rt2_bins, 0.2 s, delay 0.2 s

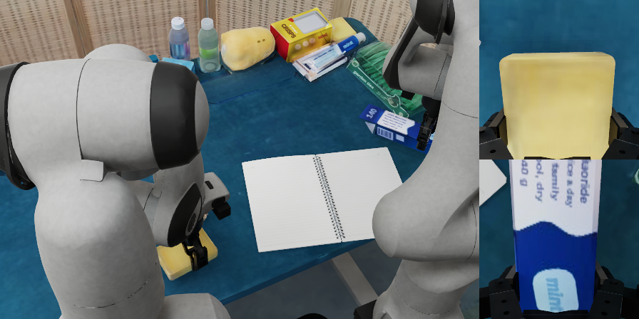R 378 -548 41, -2 1 -100, 59 -81 -2, 51. L 299 97 39, 1 1 -100, -99 -15 -1, 70. Camera -308 234 1042, 60 -25 -76, -39 -92 0

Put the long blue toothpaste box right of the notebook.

0 128 128 128 128 128 128 102 128 128 128 128 128 128 105
